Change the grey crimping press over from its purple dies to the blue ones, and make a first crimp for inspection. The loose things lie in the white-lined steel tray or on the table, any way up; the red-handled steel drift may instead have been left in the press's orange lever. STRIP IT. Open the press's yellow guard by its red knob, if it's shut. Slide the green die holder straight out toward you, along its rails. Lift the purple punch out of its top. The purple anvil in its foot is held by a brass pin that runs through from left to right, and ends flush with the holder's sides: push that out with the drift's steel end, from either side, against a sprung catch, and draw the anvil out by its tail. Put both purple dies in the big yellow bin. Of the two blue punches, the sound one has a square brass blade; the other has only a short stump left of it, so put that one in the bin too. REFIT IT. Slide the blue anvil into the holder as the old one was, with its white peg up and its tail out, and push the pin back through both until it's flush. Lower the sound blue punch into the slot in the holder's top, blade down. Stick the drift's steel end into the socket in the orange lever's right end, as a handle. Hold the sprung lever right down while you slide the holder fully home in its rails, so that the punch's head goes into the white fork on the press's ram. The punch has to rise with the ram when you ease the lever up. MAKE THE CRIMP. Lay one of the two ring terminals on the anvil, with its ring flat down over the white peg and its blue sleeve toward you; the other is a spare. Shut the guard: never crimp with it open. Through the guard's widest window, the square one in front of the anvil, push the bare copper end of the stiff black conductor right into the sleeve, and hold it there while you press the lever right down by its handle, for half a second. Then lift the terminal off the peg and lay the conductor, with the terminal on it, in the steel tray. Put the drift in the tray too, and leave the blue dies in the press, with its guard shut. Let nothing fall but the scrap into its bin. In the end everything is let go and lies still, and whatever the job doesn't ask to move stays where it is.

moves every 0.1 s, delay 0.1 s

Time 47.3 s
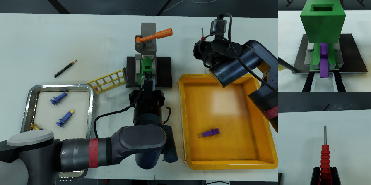C573 R565634340504573568600500495016e589575240 L507640299500555583600500500031e446586238

L500500504501501501468
L499501501500500501468
L499500500500500500481
L500500500500500500487
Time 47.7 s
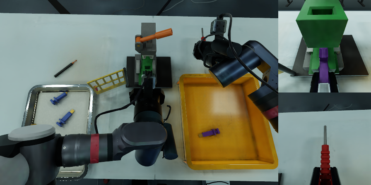C573 R565634340504573568600500495016e589575240 L507640300500555584600500500014e446585241

L500500500500500500487
L500500500500500500487
L500500503
L500500506
L500500508
L500500506
L500500506
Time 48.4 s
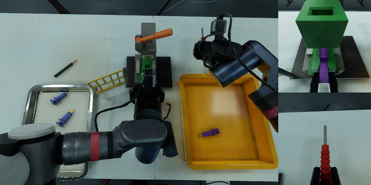C573 R565634340504573568600500495016e589575240 L507640302500555584600500500014e447585241

L500500506
L500500506
L499500506e500496509
L499500506e500496510
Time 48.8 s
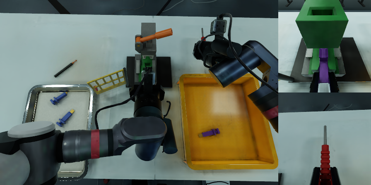C573 R565634340504573568600500495016e589575240 L507640304500555583600499501014e447584242

L500500504
L500500503
L500500503
L500500504
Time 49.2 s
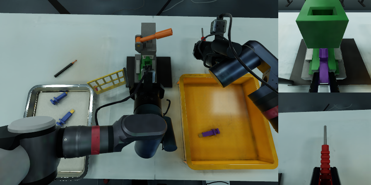C573 R565634340504573568600500495016e589575240 L507640305500555584600500500014e447583245

L500500504
L500500504501501500490
L500500503
L500500503
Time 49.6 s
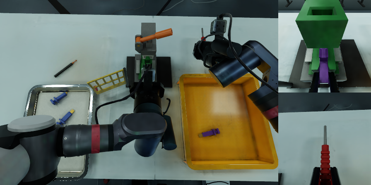C573 R565634340504573568600500495016e589575240 L507640306500555584600500500014e447583245

L500500503e501497507
L500500504e501496508
L500500504
L500500503
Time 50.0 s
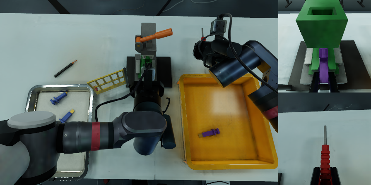C573 R565634340504573568600500495016e589575240 L507640307500554584600500500014e447582247

L500500503
L500500504
L500500503
hold
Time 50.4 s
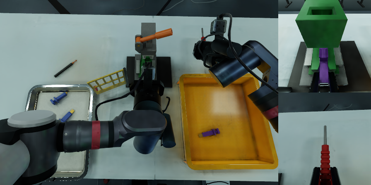C573 R565634340504573568600500495016e589575240 L507640308500554584600500500014e447582248

L500500501500500500514
L500500501500500500513
L500500501500500500510
hold
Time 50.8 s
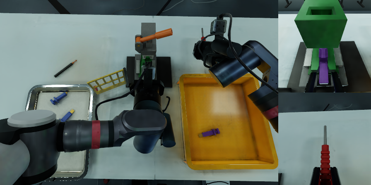C573 R565634340504573568600500495016e589575240 L507640308501554584600500499024e447582248

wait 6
R500500502e500500501
R500497506503499499490e500499502
R500494512506497498490e501498503
R501492517509495497490e502497505
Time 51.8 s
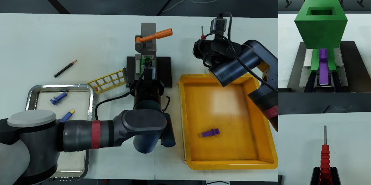C573 R565633342503571570600499496016e590575241 L507640308501554584600500499025e447582248

R500489522511494497490e502496507
R498487523512492496490e502495508
R495484524513490496490e502494509
R492483523514488495490e503493510
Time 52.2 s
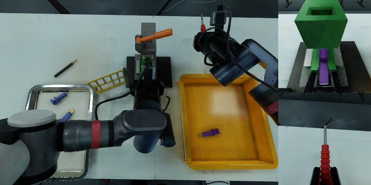C573 R564628351498558581600495506016e590573243 L507640308501554584600500499025e447582248

R488484521514485494490e503492511
R484486517512482494490e502492511
R483489513510480494490e502491511
R482492507509479494490e503490512
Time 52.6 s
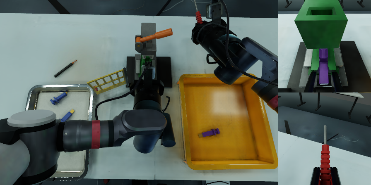C573 R558621359482543588595485527016e591570248 L507640308501554584600500499025e447582248

R481498500506478493490e503490511
R482504494503477492490e503490511
R485508489500477492490e503490511
R490513484498478492490e503490510
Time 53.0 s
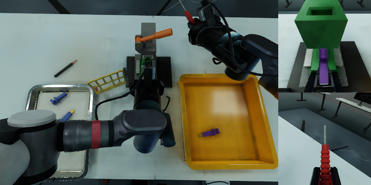C573 R550621358457539581580474555016e592566252 L507640308501554584600500499025e447582248

R495516480496479491490e502491509
R500518478494481491490e502491508
R505518477493483492490e502491508
R508518477492486492490e502492507
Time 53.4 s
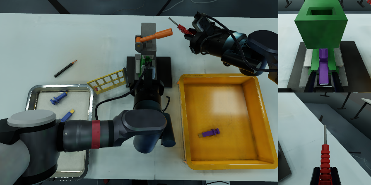C573 R547627349440550563557471577016e594562256 L507640308501554584600500499025e447582248

R510516479492488493490e501494505
R509513483493491494490e500495505
R509509488495494495490e501496503
R505505492497496497490e500498502
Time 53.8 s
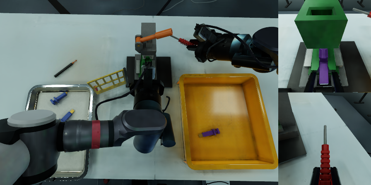C573 R551633341437561547541475588016e594560258 L507640308501554584600500499025e447582248

R503502497e500499501
hold
hold
hold
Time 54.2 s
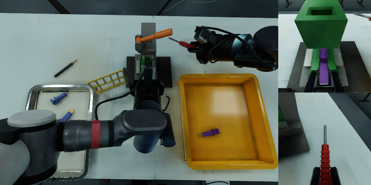C573 R551634340437563545539476589016e594559259 L507640308501554584600500499025e447582248

hold
R496502496499497500490e497500502
R484506483495489499490e492499507
R471510468489480498490e486497513
R467510458486475496490e481496517
R475508457486475495490e482494517
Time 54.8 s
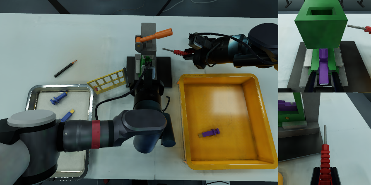C573 R545637331431568524520486597016e591558262 L507640308501554584600500499025e447582248

R485505462487479495490e483495514
R493502475491486496490e489496509
R496501490497494498490e495498504
R498501498
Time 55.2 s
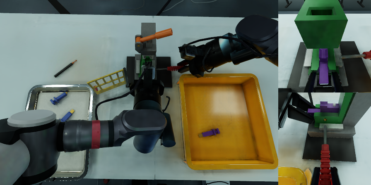C573 R540638318433574496494500600016e585557267 L507640308501554584600500499025e447582248

hold
hold
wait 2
R495500500500501500490
R492499500500502500490
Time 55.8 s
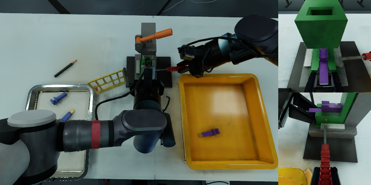C573 R539638318433574496494500600016e585556267 L507640308501554584600500499025e447582248

R492500499
R496501498499501500490
R495501498
R494501498500501500490
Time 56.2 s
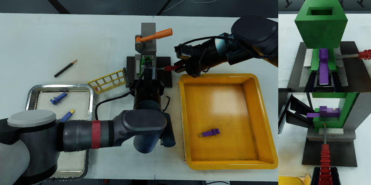C573 R536638318433574497496501600016e586556267 L507640308501554584600500499025e447582248

R493501498
R494501498500501500490
R495501498
R496501498
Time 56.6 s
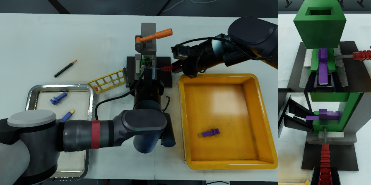C573 R533638318433574498497500600016e586556266 L507640308501554584600500499025e447582248

R497500499500501499490
R496500498
R496501498
R497501499
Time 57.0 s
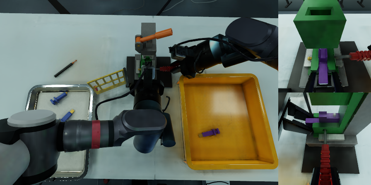C573 R532638317433575499498500600016e587556266 L507640308501554584600500499025e447582248

R496501499500501500490
R495501498
R497500498
R499501499
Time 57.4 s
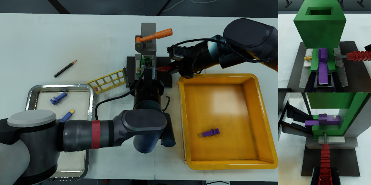C573 R530638317433574500499500600016e587556266 L507640308501554584600500499025e447582248

R498501499
R498501499
R497501499
R496500499
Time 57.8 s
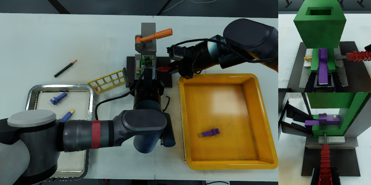C573 R530638317433575500500500600016e587556266 L507640308501554584600500499025e447582248

R495500498499500500490
R495500499
R495500499
R495500499500500501490
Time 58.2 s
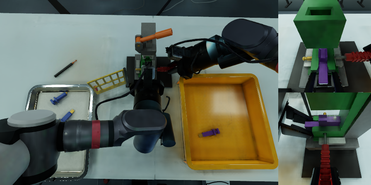C573 R529638317433575499500501600016e587556266 L507640308501554584600500499025e447582248

R496500499
R497500499
R498500499
hold
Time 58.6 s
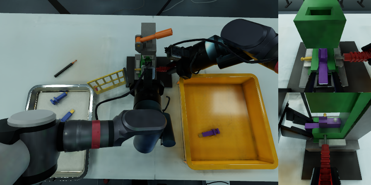C573 R529638317433574499500501600016e587556266 L507640308501554584600500499025e447582248

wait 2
L499500499
R498500500 L499500498
R503500500
R508500501
R512500501500499500490
R515500502
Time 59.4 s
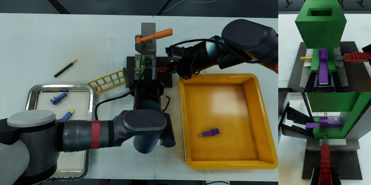C573 R530638317433574499499501600016e587557266 L507640308500554584600500500025e447582248

R510500501 L499500499499500500474
R505500501 L499500500499500500474
R502500501 L500500500500500500487
R502500501 L500500500500500500487
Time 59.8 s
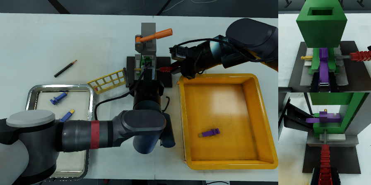C573 R532638317433574498499501600016e587557266 L507640308501555584600500499014e447582248

R502500501 L500500500500500500487
L500500495
L500500490
L500500487
L500500486e500500500
L500500486e500500500
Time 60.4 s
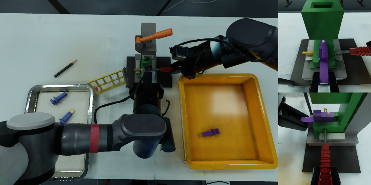C573 R532638317433574499499501600016e587557266 L506640304500555584600500500014e446582246

L500500488
L500500487
L500500486
L500499486
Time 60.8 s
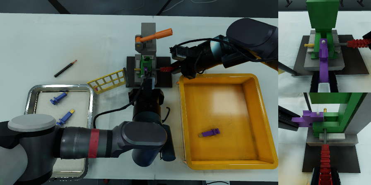C573 R533638317433574499499501600016e587556266 L506640299500555584600500499014e446583245

L501499487
R506500501500498499490 L501496487
R512500502500497500490 L500492487
R508500502 L501493492
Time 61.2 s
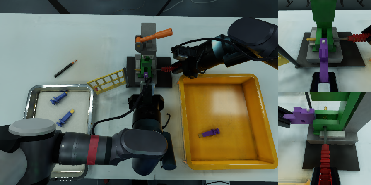C573 R535638317433574497497501600016e587556266 L506639294500555584600500500014e445584243

R505497501 L500492495
R505493501500498500490 L500489494
R505494502 L501491495
R505492503 L501490497
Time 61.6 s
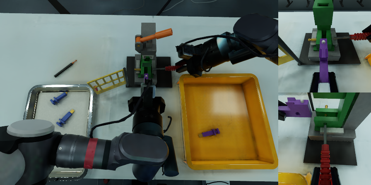C573 R537637318433574496495501600016e587555267 L506635291500555584600500500014e444584243

R506490502 L500487498
R504492502 L500490499
R503492501 L500489500
R504489501 L500486500e498502495
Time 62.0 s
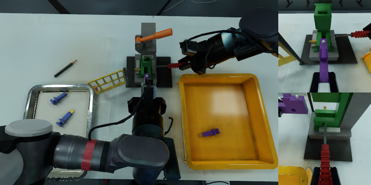C573 R540633319433574496495501600016e589553267 L506631290501555584600500499014e443584243

R505491502 L501488500e499503492
R501496501 L500495499
L501497499
L501496500
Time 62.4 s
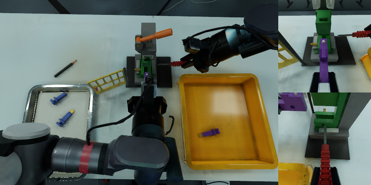C573 R541631319433574496495501600016e590552267 L506628290500555584600500499014e442584241

L500496500
L500496500e500503492
L500496501e500503491
L500497499
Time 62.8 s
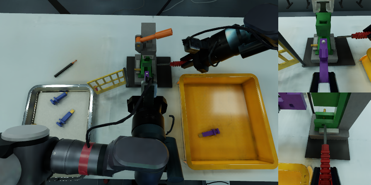C573 R541631319433574496495501600016e591552267 L506627290500555584600501499014e442585240

L502496499
L502496500
L501496500
L501496500e501502493
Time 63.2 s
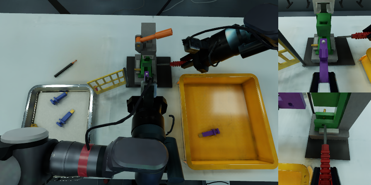C573 R541631319433574496495501600016e591552267 L506626290500555584600500499014e442585239

L501496500e501503491
L501497499
L502497500
L502498500
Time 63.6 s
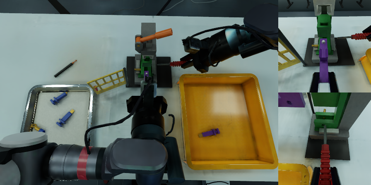C573 R541631319433574496495501600016e591552267 L506625289500555584600501499014e442586237

L502498500
L501499500
L501499500
L505499500500502500490e502500501
L518500500500508499490e503499504
L534502499501516499490e504497509
L547503496502523499490e505496513
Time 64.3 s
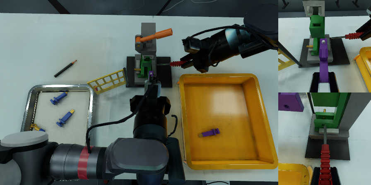C573 R541631319433574496495501600016e591552267 L511625289508555583600499491014e442586238

L555504490502528499490e506495516
L558505483502531499490e506494517
L557506477503533499490e507493518
L553507472503533499490e507492519
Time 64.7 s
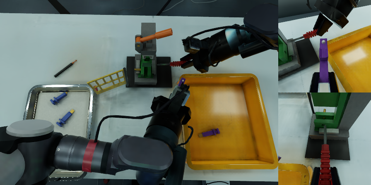C573 R541631319433574496495501600016e591552267 L534627284542552574588498452014e444584244

L545508469502531500490e507492518
L536508469502528501490e507492516
L527507472502523501490e506493513
L518506478501518500490e504494510
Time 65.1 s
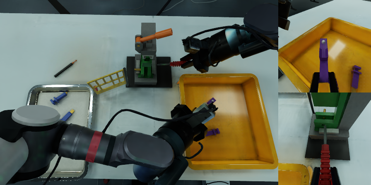C573 R541631319433574496495501600016e591552267 L551630271569550552560499420014e447581250

L510504486500511500490e502496507
L502503496501504501490e501498503
hold
hold
